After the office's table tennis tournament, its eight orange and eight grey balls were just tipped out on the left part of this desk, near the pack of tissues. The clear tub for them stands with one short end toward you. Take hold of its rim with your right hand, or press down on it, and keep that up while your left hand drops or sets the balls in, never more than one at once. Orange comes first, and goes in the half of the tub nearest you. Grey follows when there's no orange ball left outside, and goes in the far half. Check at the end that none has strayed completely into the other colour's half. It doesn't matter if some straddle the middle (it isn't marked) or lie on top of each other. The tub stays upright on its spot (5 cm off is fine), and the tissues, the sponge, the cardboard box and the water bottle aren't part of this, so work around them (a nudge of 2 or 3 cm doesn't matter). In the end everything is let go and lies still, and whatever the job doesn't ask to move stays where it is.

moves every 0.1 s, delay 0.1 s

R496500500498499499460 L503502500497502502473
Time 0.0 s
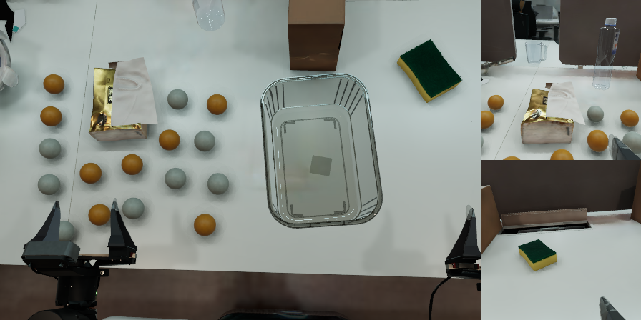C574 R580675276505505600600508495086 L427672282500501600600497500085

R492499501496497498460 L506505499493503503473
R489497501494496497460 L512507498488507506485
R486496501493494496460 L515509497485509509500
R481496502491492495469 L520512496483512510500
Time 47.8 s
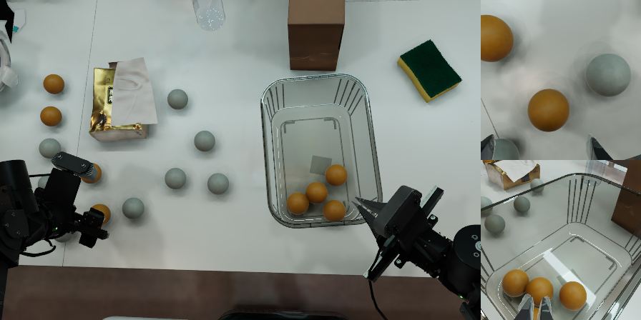C574 R530683281430536561565498576006 L417699281510596524593499464057

R505520494493502496500 L500523505
R506520495493502496500 L499523506
R506520495493502496500 L500519506
R505521494492502496500 L500515505
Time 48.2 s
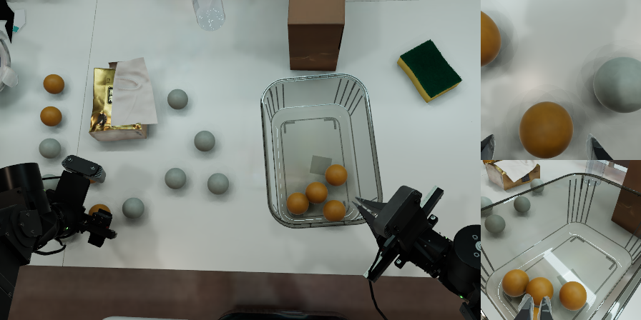C574 R530683281430536561565498576006 L417708282510597524593499464057

R505521494492502496500 L500510504
R506521495492502496500 L500509503
R506521495493502496500 L500505502500500501468
R505520494493502496500 L500502501500500501468
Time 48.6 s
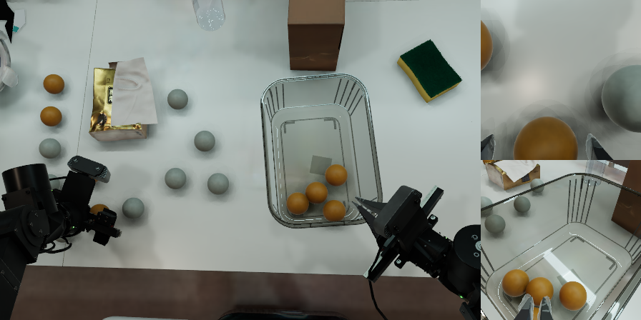C574 R530683281430536561565498576006 L417711283510596524593499464051

R505520494492502496500 L500501500500500500481
R506521495492502496500 L500501500500500500492
R506520495492502496500 L500501500500500500492
R505520494493502496500 L500501500500500500492
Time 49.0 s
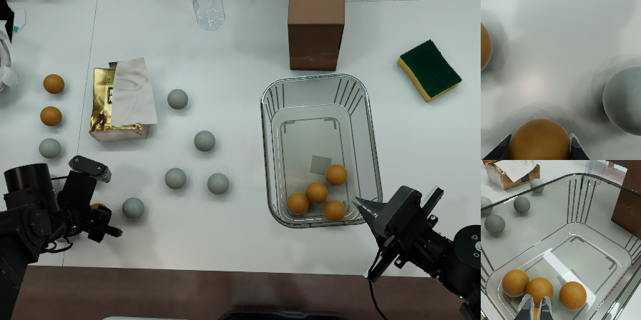C574 R530683281430536562565498576006 L417712283509597524593500464033

R505520494493502496500
R506521495492502496500
R506521495492502496500
R505521495492502496500
R505521494492501496500
R505521494492502496500
R505520494492502496500
R506520495493502496500
R506520495493502496500 L503488501499503499490
R505520495493502496500 L506477502498506499490
R505521494492502496500 L521463503497512497490
R506521495492502496500 L536455502495517496490
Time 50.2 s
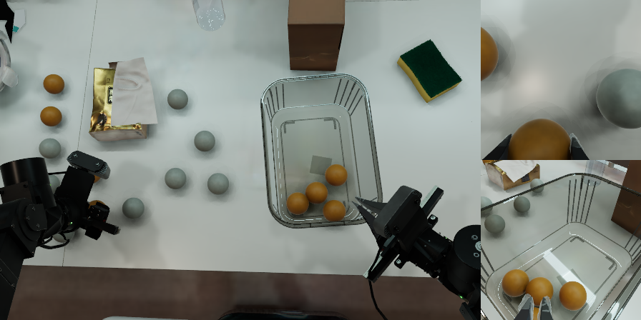C574 R530683281430536562565498576006 L419707285511597523592499460033

R506521495492502496500 L551455501494520495490
R505520494493502496500 L557460499493519494490
R505520494493502496500 L562467499493518494490
R506521495492502496500 L563470500494517494490
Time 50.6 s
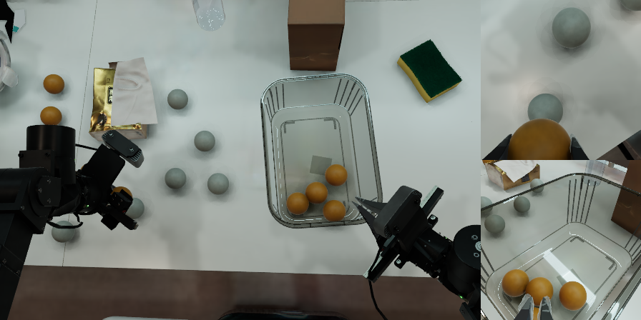C574 R530683281430536562565498576006 L438690287520597514578493438033

R506521495492502496500 L565473500495517494490
R505520494492502496500 L566475501495516493490
R505520494492501496500 L566478502495516493490
R506520495493502496500 L567481502495516493490
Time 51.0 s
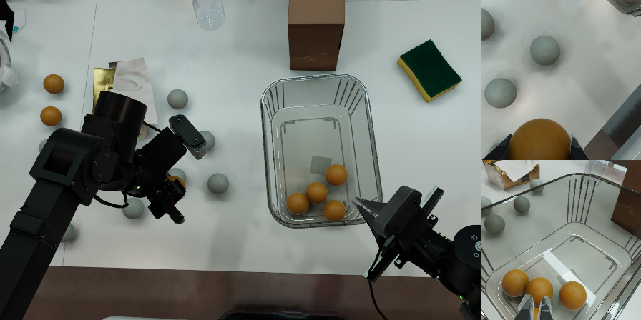C574 R530683281430536562565498576006 L463681288529596503561484422033

R505520494493501496500 L567484502496515493490
R505521494493502496500 L567485503497515492490
R505521494492502496500 L567490505497516492490
R506521495492502496500 L567494505497516492490
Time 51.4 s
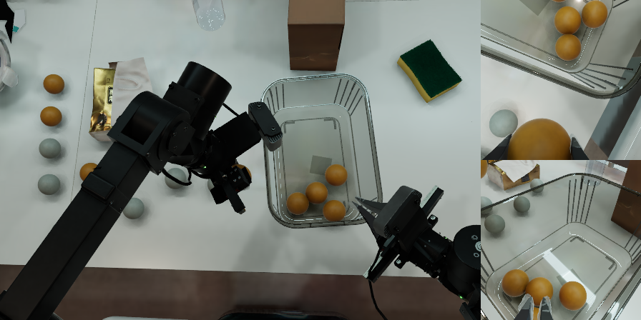C574 R530683281430536562565498576006 L490676291536593493541477412033

R506521495492502496500 L566505504497518491490
R505520495493502496500 L564512503497519489490
R505520494493501496500 L554525500497519489490
R506520495492502496500 L546533496498520488490
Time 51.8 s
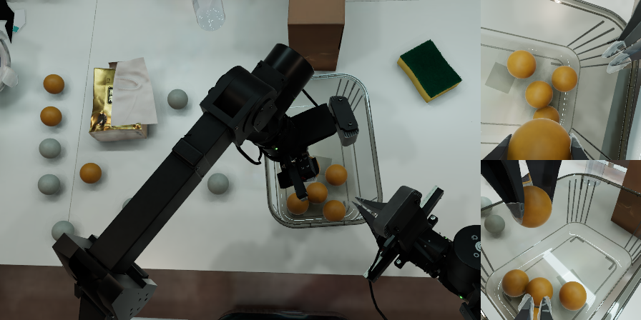C574 R530683281430536562565498576006 L516681294543588481518471406033

R505520494492502496500 L535532495499517488490
R505520494492501496500 L527529495500515488490
R505520495493502496500 L519522495500512489490
R505520494493501496500 L515520495500510491490
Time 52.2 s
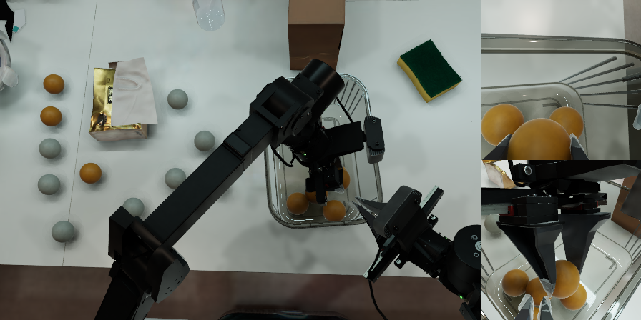C574 R530683281430536561565498576006 L528696292548582470496468405033

R506521495493502496500 L512514495500508492490
R505521494492502496500 L510510494500507493490
R505520494492501496500 L508507494500506494490
R506521495492502496500 L506506495500505495490
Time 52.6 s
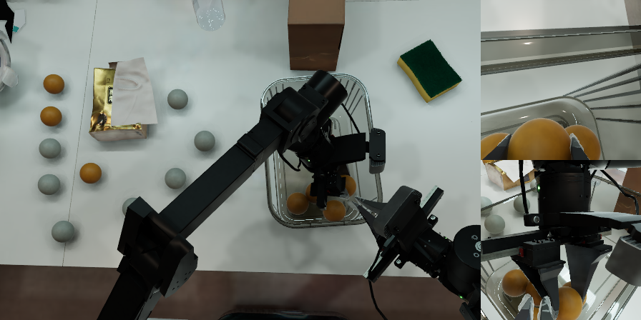C574 R530683281430536562565498576006 L531703291551579466485469406033

R505520494493502496500 L505502496500504496514
R505520494493502496500 L503497497499502497514
R506521495492502496500 L502495497499501497509
R506521495492502496500 L502494497
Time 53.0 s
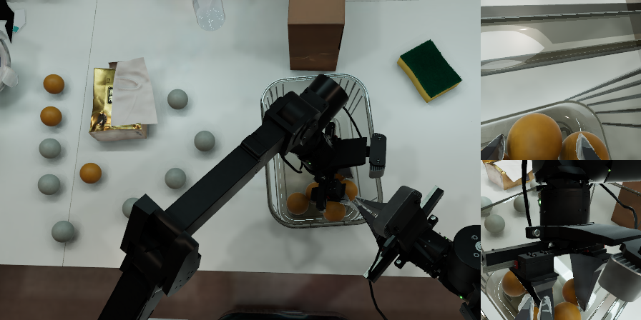C574 R530683281430536562565498576006 L532706290551578464482469407045

R505520494492502496500 L502493498
R505520494493501496500 L501493498
R506520495493502496500 L501494498
R505520494493502496500 L501495499
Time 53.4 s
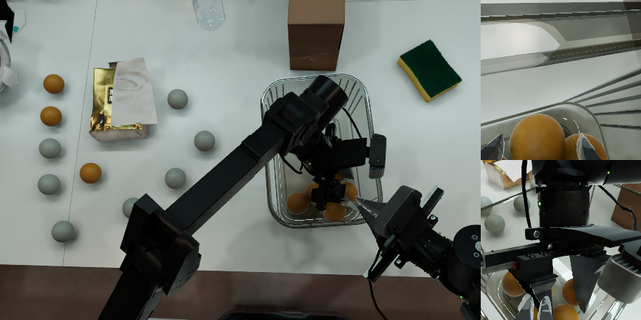C574 R530683281430536561565498576006 L532706290552577464481469407046

R505521494493501496500 L501496500
R506521495492502496500 L500498500
R505520495492502496500
R505520494492502496500
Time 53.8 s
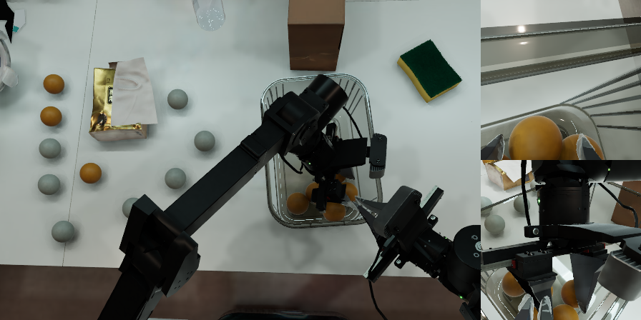C574 R530683281430536562565498576006 L532705289553577463481469407046

R505520495493502496500
R506520495493502496500
R506520495493502496500 L496490502500498502500
R506521495492502496500 L493480504500497504500
R505521494492502496500 L483463507501493507500
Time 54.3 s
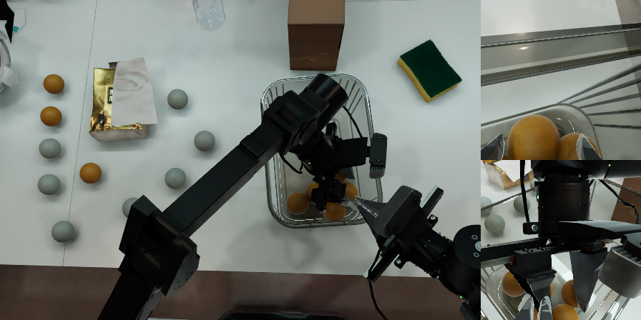C574 R530683281430536562565498576006 L532702289552577463481469407046

R505520494492501496500 L473455509502489510500
R506520495493502496500 L460454509502486513512
R505520494493502496500 L452457507502484514512
R505520494493502496500 L442469505501483514507
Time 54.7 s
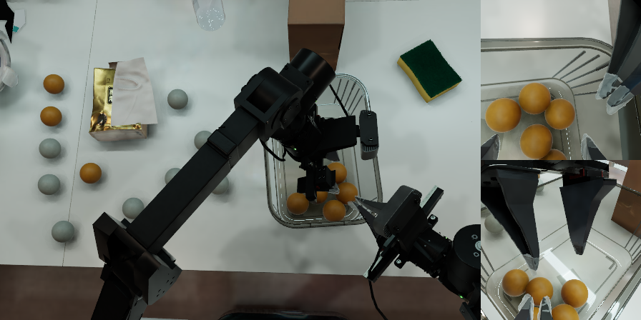C574 R530683281430536561565498576006 L522684293549583472496471404054

R506520495493502496500 L436477503501483513500
R506521495492502496500 L433489503501482513500
R505521495492502496500 L432495503502482512500
R505521494492501496500 L432502504502482511500
